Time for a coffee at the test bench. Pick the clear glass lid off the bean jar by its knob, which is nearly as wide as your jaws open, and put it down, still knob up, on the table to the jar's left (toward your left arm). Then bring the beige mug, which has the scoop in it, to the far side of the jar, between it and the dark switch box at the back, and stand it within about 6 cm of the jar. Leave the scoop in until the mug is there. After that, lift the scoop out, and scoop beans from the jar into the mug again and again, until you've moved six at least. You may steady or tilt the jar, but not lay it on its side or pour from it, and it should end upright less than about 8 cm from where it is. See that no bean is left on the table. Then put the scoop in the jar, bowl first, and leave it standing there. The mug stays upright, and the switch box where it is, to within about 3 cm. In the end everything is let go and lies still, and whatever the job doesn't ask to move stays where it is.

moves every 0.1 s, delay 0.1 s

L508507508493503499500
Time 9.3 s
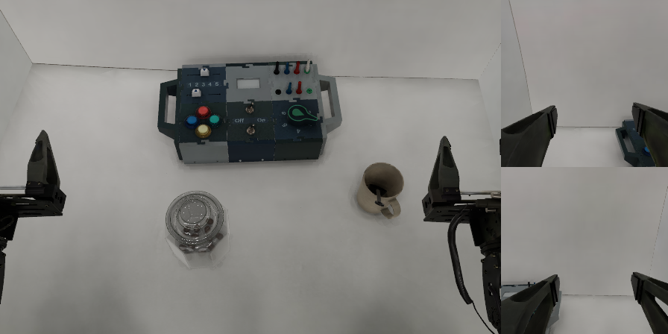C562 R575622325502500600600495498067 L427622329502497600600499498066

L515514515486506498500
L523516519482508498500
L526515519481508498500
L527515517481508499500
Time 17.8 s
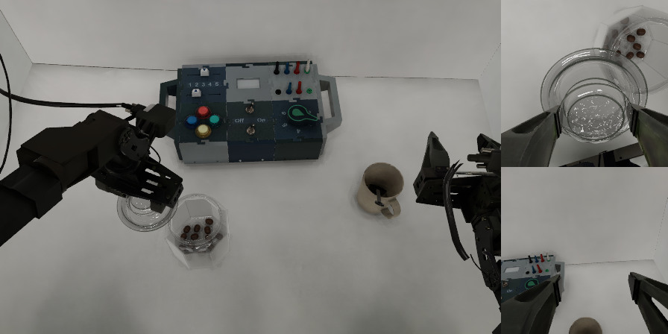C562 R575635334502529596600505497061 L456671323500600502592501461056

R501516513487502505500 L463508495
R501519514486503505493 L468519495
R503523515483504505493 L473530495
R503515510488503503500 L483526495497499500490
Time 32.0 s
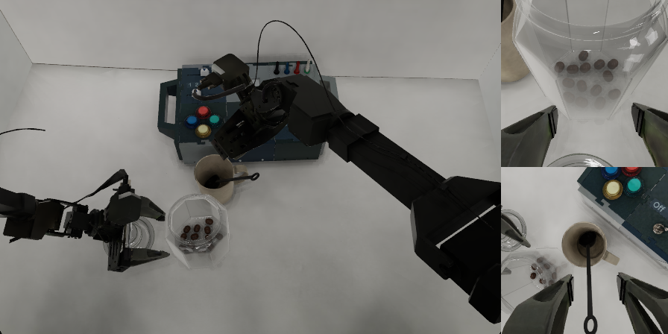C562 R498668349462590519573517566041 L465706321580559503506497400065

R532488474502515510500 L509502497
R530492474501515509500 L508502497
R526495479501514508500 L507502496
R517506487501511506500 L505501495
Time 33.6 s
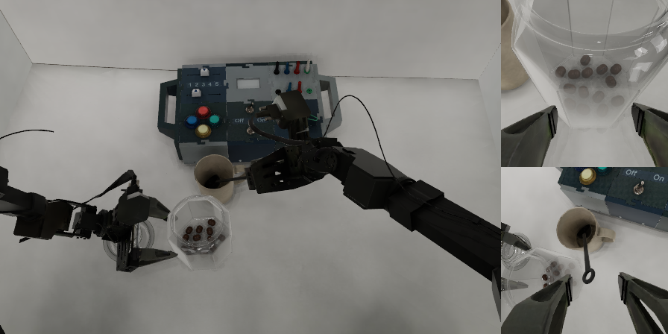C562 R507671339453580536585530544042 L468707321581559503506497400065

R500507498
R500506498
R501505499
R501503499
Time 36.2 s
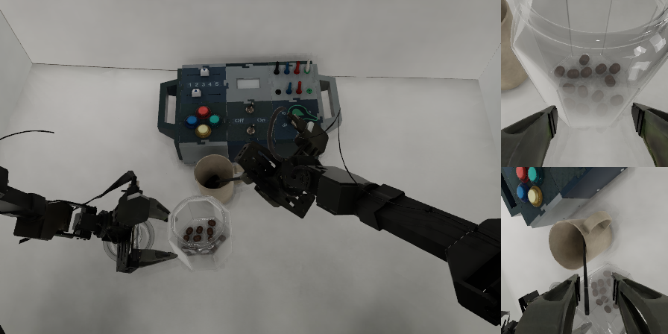C562 R502684340455580539568559456025 L468707320581559503506496400066

R496496505500504503500
R497495504501501501476
R498496504501500501476
R497495503501499500490
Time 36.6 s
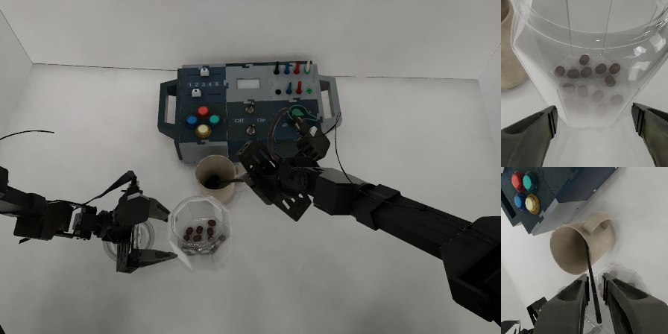C562 R501684340455580539565560453003 L468707320581559503506496400066

R497495503
R498497502
R499498501
R500483500499500498498
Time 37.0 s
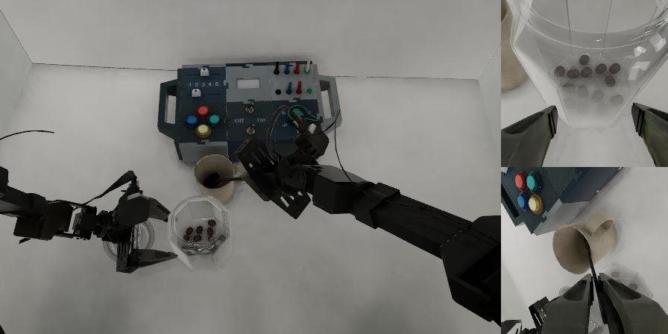C562 R501684341455580540565560453003 L468707320581559503506496400066

R502468498497500495498
R500454501497498492498
R497448505497496490498
R493444510496492489498
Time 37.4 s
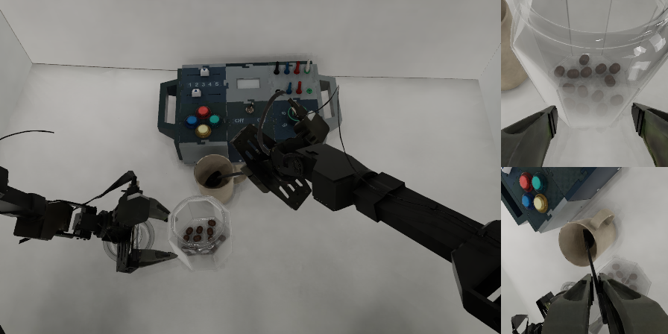C562 R500673341461586534570551449003 L468707320581559503506496400066

R492441514495490488498
R490443513494488487498
R489447511493487485498
R487452502494486485498
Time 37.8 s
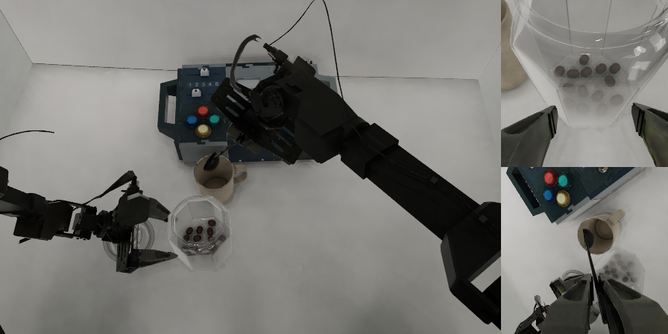C562 R497652346471593522583536457003 L468707320581559503506496400066

R487456493495485486498
R485467485496484486498
R485476482496485486498
R486485476499485486498
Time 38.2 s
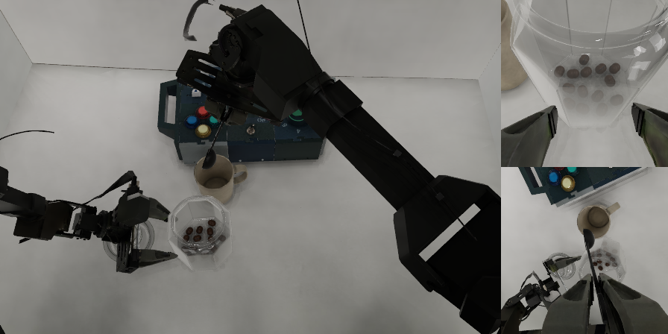C562 R491640343484598511594518472003 L468707320581559503506496400066

R486489471501485486498
R488492468503486487498
R490494469504487489498
R493495474504490492498
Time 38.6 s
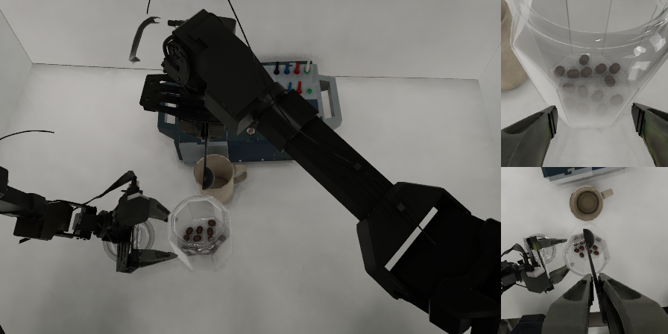C562 R486638333498599510599503490003 L468707320581559503506496400066

R497496479503493493498
R501496483503495495498
R502495485503495496498
R502493487503496497498
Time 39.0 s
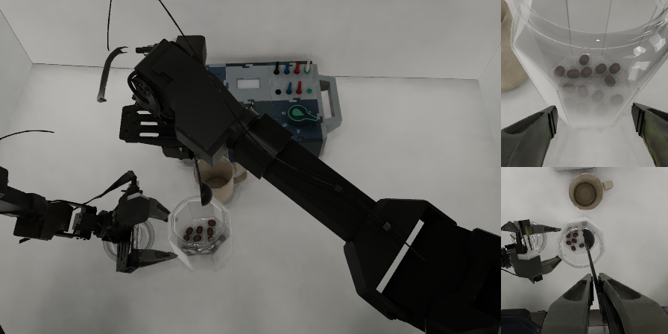C562 R483639327504599512600496499003 L468707320581559503506496400066

R503491489503497498498
R503491490503498498498
R504491490503498498498
R503491489502497499498
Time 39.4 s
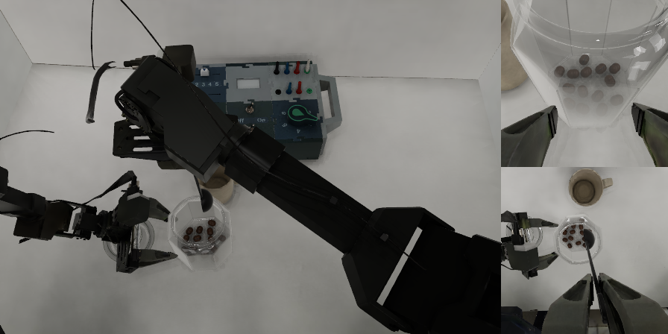C562 R482639324507599514600492503003 L468707320581559503506496400066

R503491491502498499498
R504492495
R505492497
R506492499
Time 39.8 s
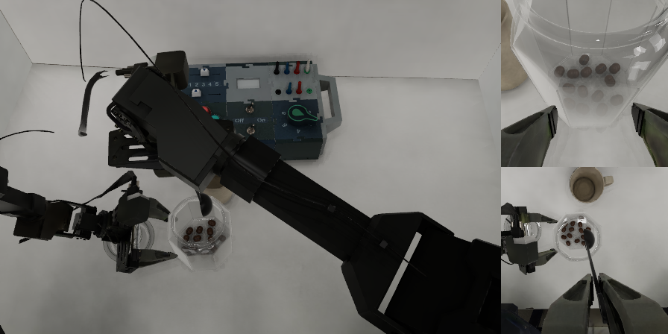C562 R482639322508599515599491505003 L468707320581559503506496400066

R505492499
R506492499
R505492499
R504494499
R502497499
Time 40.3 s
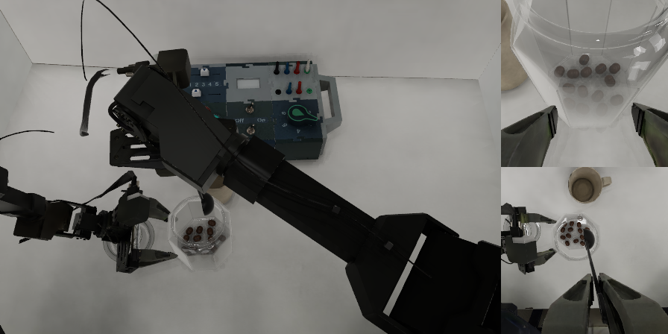C562 R483638322508598516600491505003 L468707320581559503506496400066

R502498499
hold
hold
hold
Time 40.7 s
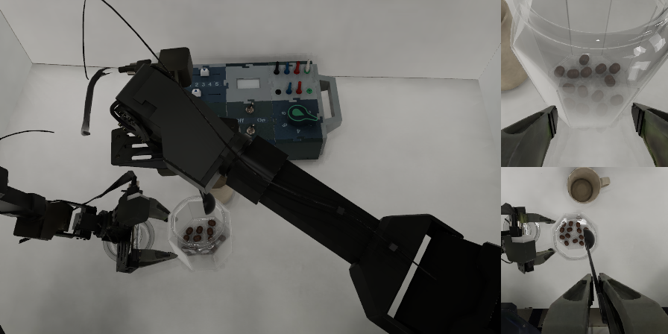C562 R483637321508598516600491504003 L468707320581559503506496400066

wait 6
R505504501497506505498
R509509502495512511498
R511520504494517512498
R513530506494520510498
R509539504495517505498
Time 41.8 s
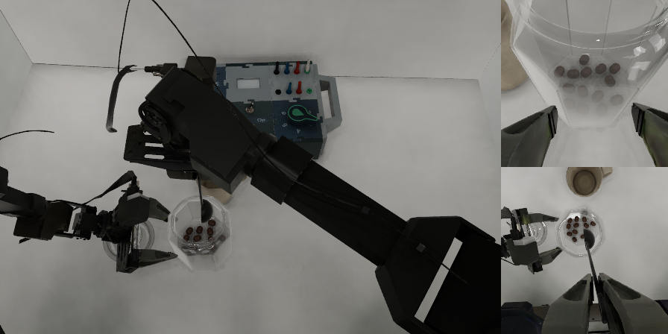C562 R486643321498599510599503487003 L468707320581559503506496400066

R506542503496513502498
R505545503496512500498
R504537503497509499498
R506538505498509499498
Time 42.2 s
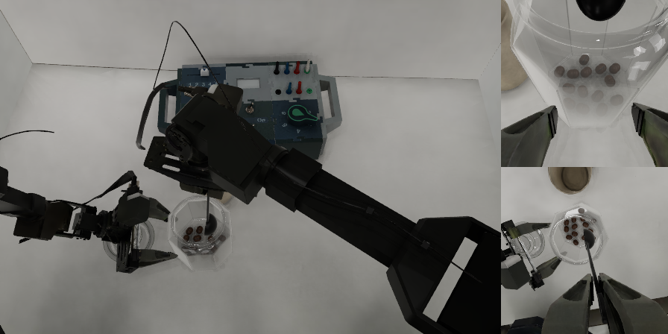C562 R488655320497600508596505472003 L468707320581559503506496400066

R507546505497510498498
R509552505497511498498
R507540505497508498498
R503540507499506498498
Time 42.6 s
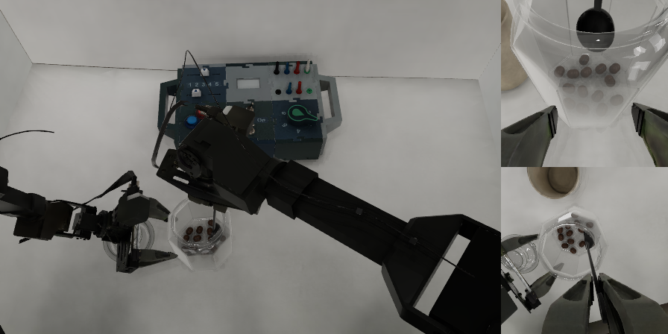C562 R489668320498600507593504462003 L468707320581559503506496400066

R498545508500507499498
R493536512502505501498
R489520515503504502498
R490508517503503502498
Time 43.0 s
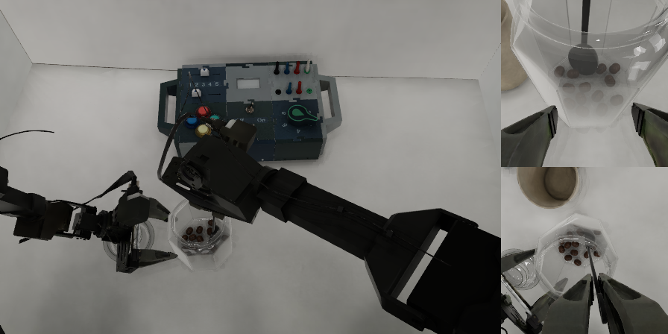C562 R487676323496599510590508457003 L468707320581559503506496400066

R492507518503503502498
R489508515503502502498
R486508511504502503498
R486507502505498504498
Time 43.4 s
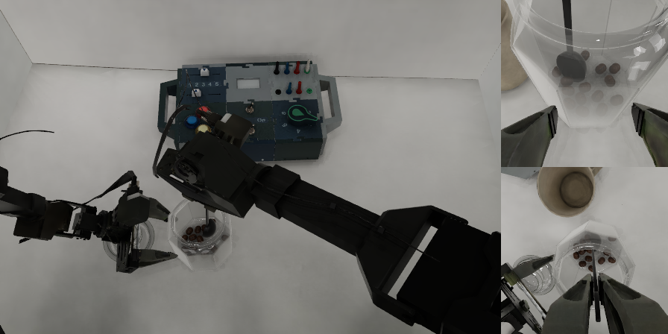C562 R483676327493599515588513455003 L468707320581559503506496400066

R485505494507494505498
R487506489506487504498
R488506488505481503498
R494505494504480503498
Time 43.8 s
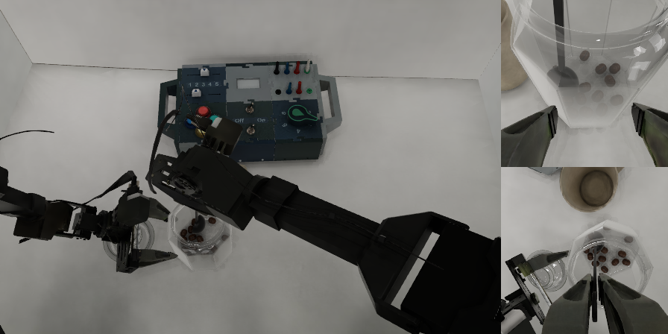C562 R479676326485596522593521469003 L468707320581559503506496400066

R497504499504480503498
R498505499502480504498
R498504500502480505498
R501504499501481505498
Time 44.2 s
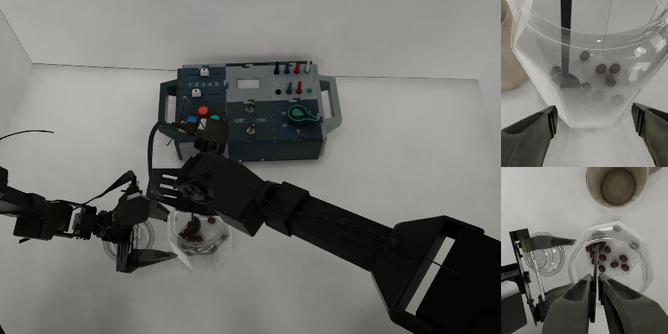C562 R479676325476595521597525496003 L468707320581559503506496400066

R501504497500481505498
R501504495498480505498
R501503493497480505498
R501503486496482504498
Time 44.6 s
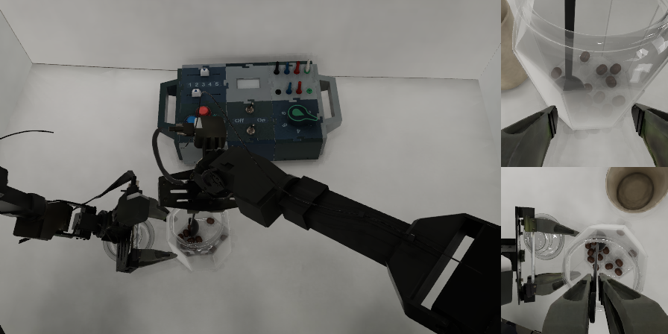C562 R479677324467593513593530522003 L467707320581559503506496400066

R504504484496483503498
R501504492493489502498
R497505500490494501498
R493507509487503500498
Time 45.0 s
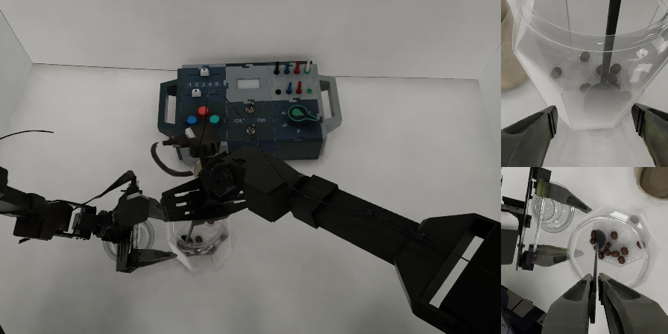C562 R479677319463593500587534536003 L467707320581559503506496400066

R490509516485511500498
R497508515490517503498
R503507509494518506498
R512505505499514511498
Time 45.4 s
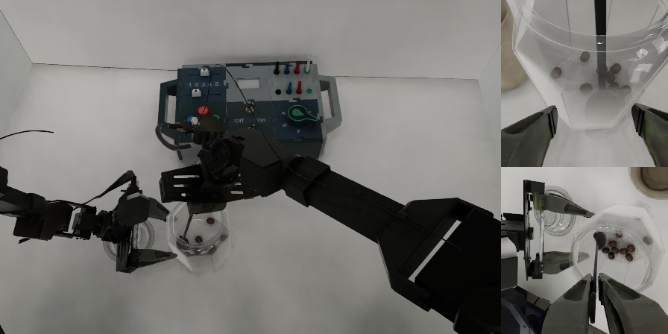C562 R478678323460592496590540517003 L467707320581559503506496400066

R520501503501512516498
R524497501501510519498
R524494501502509521498
R522491501500507520498
